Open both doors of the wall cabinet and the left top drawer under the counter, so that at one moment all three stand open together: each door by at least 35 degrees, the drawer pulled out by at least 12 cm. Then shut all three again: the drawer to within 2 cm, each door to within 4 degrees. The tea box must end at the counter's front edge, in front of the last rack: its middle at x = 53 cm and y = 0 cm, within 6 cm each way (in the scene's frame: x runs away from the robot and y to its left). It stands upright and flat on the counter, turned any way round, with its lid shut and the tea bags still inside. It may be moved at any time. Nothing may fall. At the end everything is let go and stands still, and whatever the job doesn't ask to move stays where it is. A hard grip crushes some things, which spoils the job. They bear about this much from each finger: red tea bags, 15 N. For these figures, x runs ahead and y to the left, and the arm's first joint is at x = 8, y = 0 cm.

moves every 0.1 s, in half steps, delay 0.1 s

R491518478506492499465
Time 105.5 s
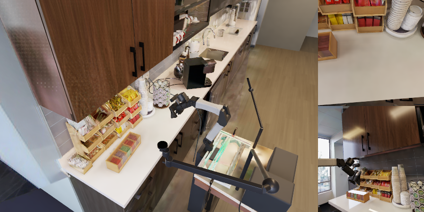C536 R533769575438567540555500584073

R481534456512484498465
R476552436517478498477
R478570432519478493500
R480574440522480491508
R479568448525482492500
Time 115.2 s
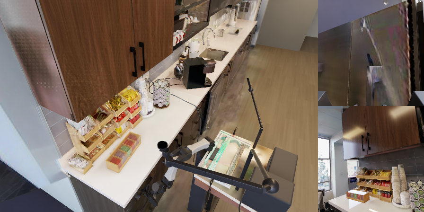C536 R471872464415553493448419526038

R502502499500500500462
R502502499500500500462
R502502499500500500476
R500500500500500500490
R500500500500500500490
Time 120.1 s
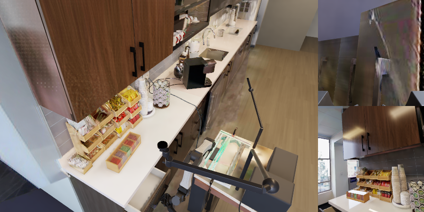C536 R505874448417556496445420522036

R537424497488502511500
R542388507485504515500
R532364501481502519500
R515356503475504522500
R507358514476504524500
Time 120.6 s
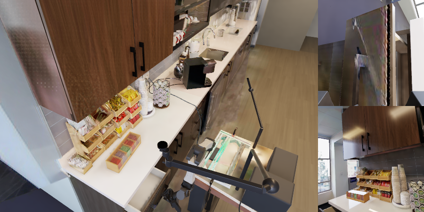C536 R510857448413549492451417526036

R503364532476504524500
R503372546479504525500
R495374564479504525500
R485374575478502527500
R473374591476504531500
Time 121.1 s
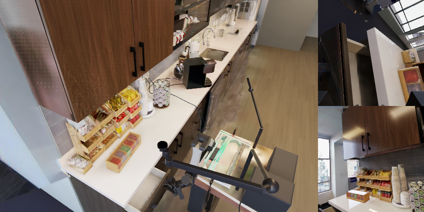C536 R511829454407533487464416540036

R468378594476502531500
R469380588474498532500
R471380583476494531500
R473378582476492531500
R474380579476490531500
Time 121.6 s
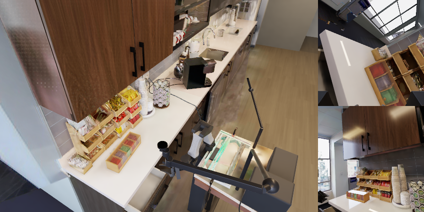C536 R504804475401512490484418555036

R475384578477490530500
R479390576479488529500
R479396576481488528500
R481400575480488526500
R480402574480488526500
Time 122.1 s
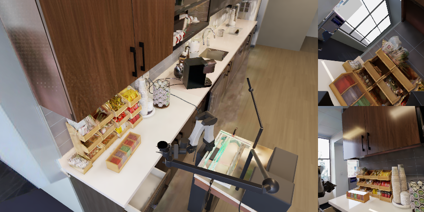C536 R497778495401487492504427568036

R481406571479486525500
R478408570478486523500
R474404568476484524500
R471396565474484525500
R468392564474484525500
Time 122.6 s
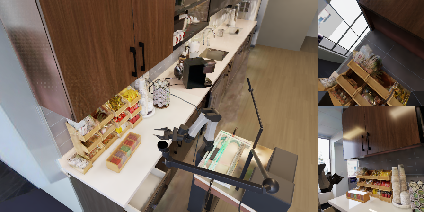C536 R493755516406466497519439577036

R468396564475482522500
R466402565474482520500
R463408567475484517500
R461410568473484518500
R457414570474484516500
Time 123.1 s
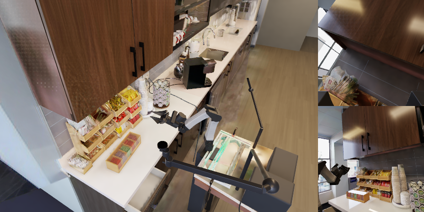C536 R489728534417444503532458585036

R450426573473484514500
R441440576473484509500
R437446578472484508500
R436444581470484507500
R436440585471484509500
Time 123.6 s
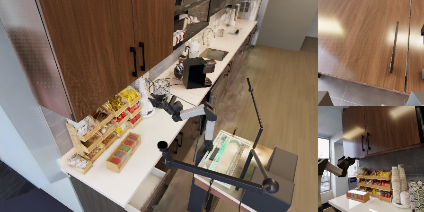C536 R486702552432428511538478590036

R435438588469486510500
R432444594469486510500
R438486566472488499500
R445526542478490489500
R449554522484490482500
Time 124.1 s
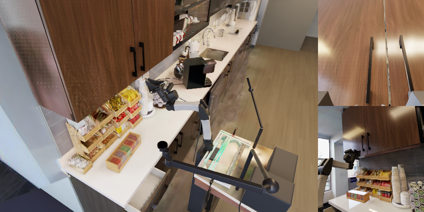C536 R482680567445418517537495593036

R452554516486492482500
R456550514489494483500
R456548512490494485500
R462544513491496487500
R473530509495498491500
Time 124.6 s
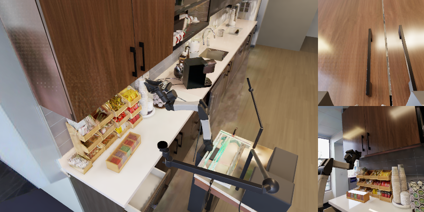C536 R478685569441422519534498594036

R491510505
R504492500
R510486497
R510486497
R508488498
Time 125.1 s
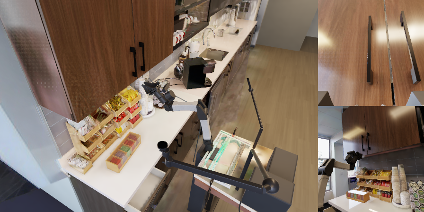C536 R475689569437425521533498594036

R508490498
R508490498
R506492499
R506492499
R506492499
R506492499
R506492499
R506492499
R506494499
R505494497
R504496498
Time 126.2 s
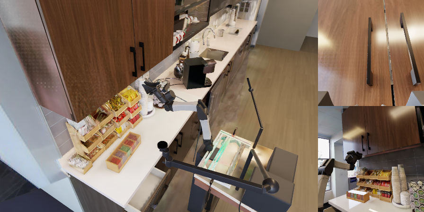C536 R475688569438424520533498594036

R502498499
R502498499
R482474505
R460448510
R437436517
R409464525495500487500
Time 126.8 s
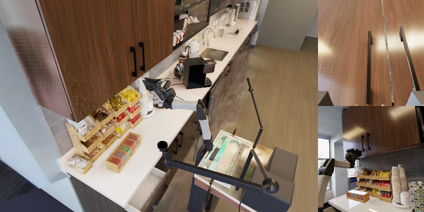C536 R477675569445418518533499594036

R391508532491500473500
R383538534489500465500
R391554532489500465500
R404554528490500467500
R422560523491500471500
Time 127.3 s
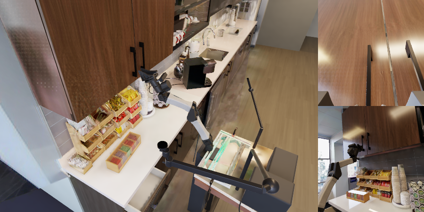C536 R470661571448416517533499594036

R433562519491500473500
R439566516492500475500
R445560515492500477500
R451556514494500480500
R453554513493500481500
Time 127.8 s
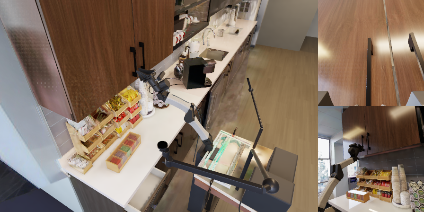C536 R466662572444419518533499594036

R456550512494500485500
R464542510495500487500
R480524506498500492500
R496506502
R505494497
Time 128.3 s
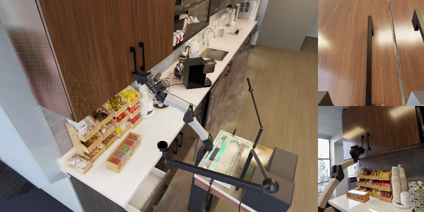C536 R460670574437425521533498594036

R505492497
R505492497
R506492499
R505494497
R505494497
R505492497
R506494499
R505494497
R505494497
R505494497
R506494499
R505494497
R505494497
R507490496
R508490498
R507490496501500502464
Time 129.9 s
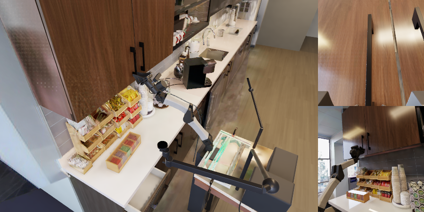C536 R459671574437425521533498594036

R507492496501500502464
R505492497501500502478
R506492499501500502490
R506492499501500502490
R506492499501500502490
R518492491501502502490
R532494483500504500490
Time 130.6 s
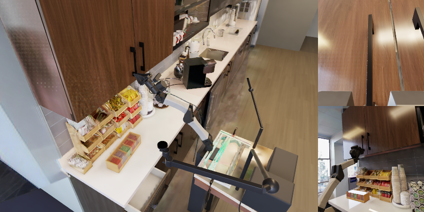C536 R459671574437425521533499594011

R551494469499508498490
R565494459499510498490
R573494453499512498490
R576494451499512498490
R569494455500512500490
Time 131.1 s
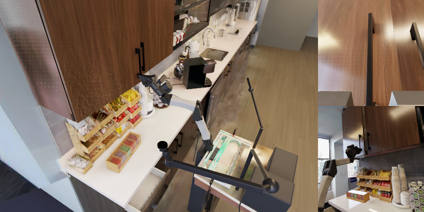C536 R470671567436427524537498593011

R568494453500514500490
R569494450500514500490
R567494451499514498490
R567494447499514498490
R565494443499514498490
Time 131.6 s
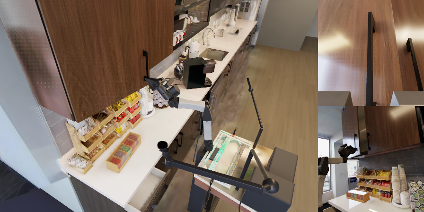C536 R482671556437428529544498590012

R562494445499514498490
R563494440499514498490
R564496437499514498490
R561496439501512497490
R559494435501512497490
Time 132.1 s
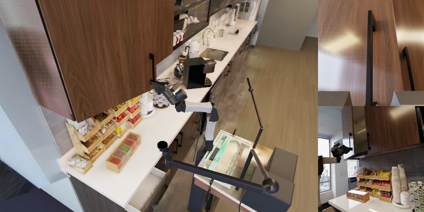C536 R494671544438430535551498586013

R557496432501512497490
R554494436499512498490
R555496428499512498490
R553496425499512498490
R551496428502510499490
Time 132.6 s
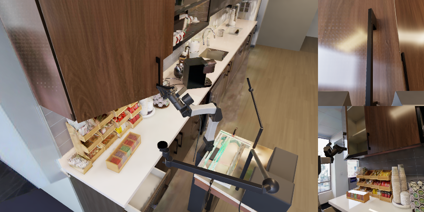C536 R503671530439432541557498582014

R549496425502510499490
R545496427502512499490
R543494430501514502490
R530494453499514503490
R523494463498512501490
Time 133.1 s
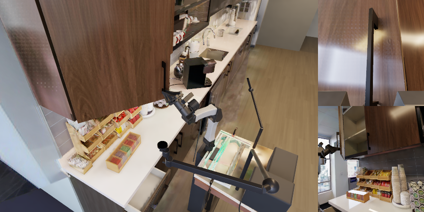C536 R511671515440433543560497580016

R522494468498510501490
R521494467497510499490
R521494467498508501490
R518494470498506501490
R518494475
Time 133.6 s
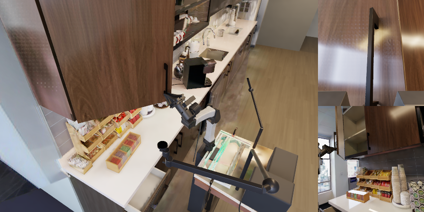C536 R513671509441433546565496576016

R517494476498504501490
R517494476
R518494475496504502490
R517494477
R515494481
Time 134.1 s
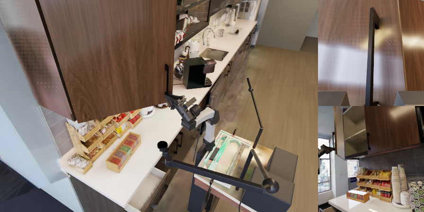C536 R515671506442434547566496575016

R513494486
R511494490
R511494490
R511494492
R511494492
R511494492
R511494490
R511494492496500502521
R511494492496500502521
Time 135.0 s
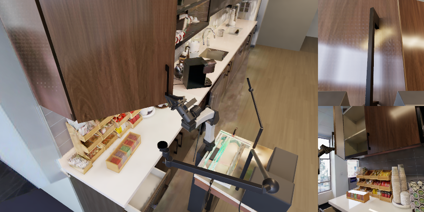C536 R515671505442434548567496574016

R511494490496500502520
R504498491
R495502491
R488510490
R486512487
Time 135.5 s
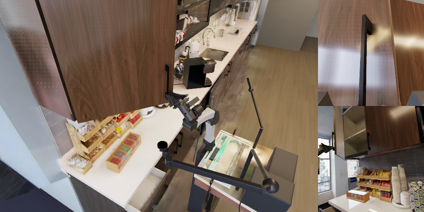C536 R518668505445433550567499574037

R486512487
R506534486497490490500
R528554488492484484500
R542566489487478480500
R559558521482478487500
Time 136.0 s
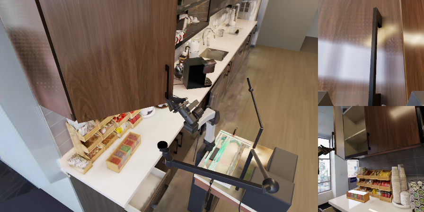C536 R518675500437437546563493577037

R567550551478478493500
R564546561480480497500
R559540566485478501500
R549538563492478502500
R540542558498476501500
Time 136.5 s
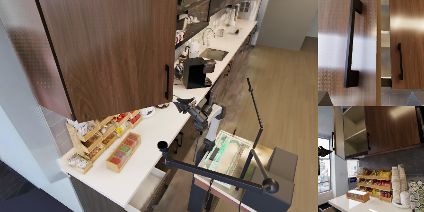C536 R531684510429445543553498585037

R529538559503476501500
R521536561505474502500
R514536556507474501500
R495534550511474499500
R473536543512474498500
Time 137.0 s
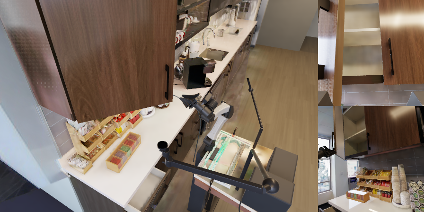C536 R541688528428443540546504589037

R455542535514474493500
R432544524513472491500
R414544518511472487500
R410538518510474488500
R407530521506476490500
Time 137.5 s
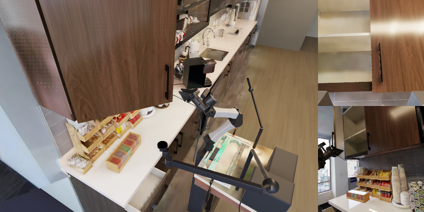C536 R538688545432438538547501588037

R415514527504478495500
R428496531503482501500
R439478534502484508500
R451462537503486514500
R459454537505490518500
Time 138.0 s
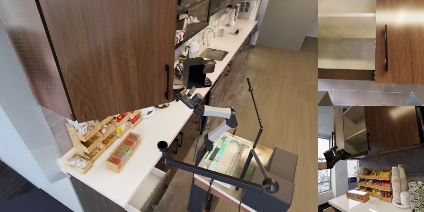C536 R519694556426443535545496589037

R458454540505492518500
R455460544506492515500
R454462546506494515500
R455462548506494515500
R454462546506494515500
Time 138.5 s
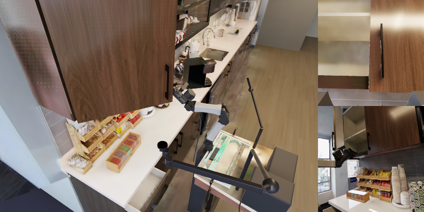C536 R507690568429439536547497588037

R457462547506496512500
R456464550506496512500
R455466553506496512500
R455468553506496511500
R452470555506498511500
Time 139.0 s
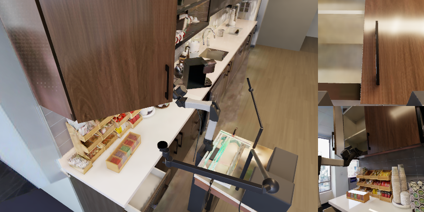C536 R495686580434434536549498587037

R451468553505498509500
R451466553505498509500
R443452555504496507500
R432438556
R436446547498494496500
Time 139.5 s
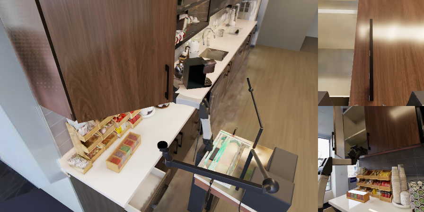C536 R484677591440428535552499586037

R443468539494494489500
R451498532493494483500
R455512530493494481500
R460530528492494480500
R467538524493494481500
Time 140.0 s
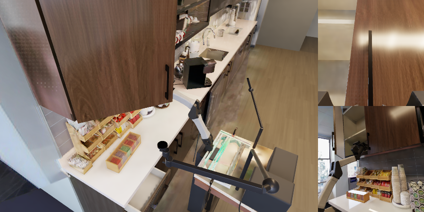C536 R477664595444424533551499586037

R474540520492494484500
R480532517494494488500
R483528516494496488500
R483528516494496489500
R487524514497496490500
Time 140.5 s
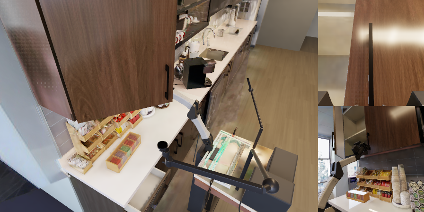C536 R475666596441427534551499586037

R489518510499496494500
R489514506
R492512502
R493508499
R496504500
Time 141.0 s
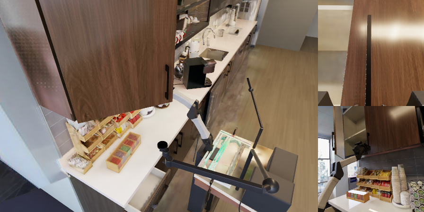C536 R474668598438430534549498587037

hold
hold
R499500498500500500464
R502498499500500500464
R502498499500500500478
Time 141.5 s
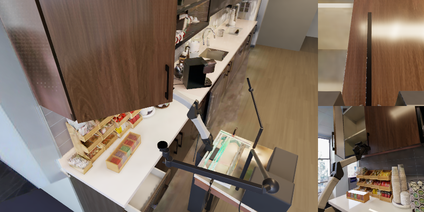C536 R473669598437430533549498587015

R503498501498502501493
R504498503498504501493
R503498501498502501493
R518498495
R531498490498500501493
R554498478499496498494
R570500470499492498494
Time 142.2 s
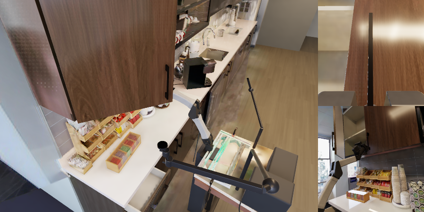C536 R475669596437430533548498588007

R582500466499490498494
R588498465499490498494
R580498472499490498494
R582500475499490498494
R586498475499490498494
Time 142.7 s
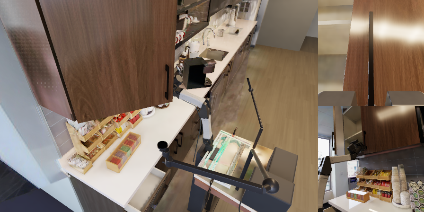C536 R490669590434431529542498591007

R585498476499492498494
R588500479499492498494
R592500481497492499493
R588500483497494499493
R592500486497494499493
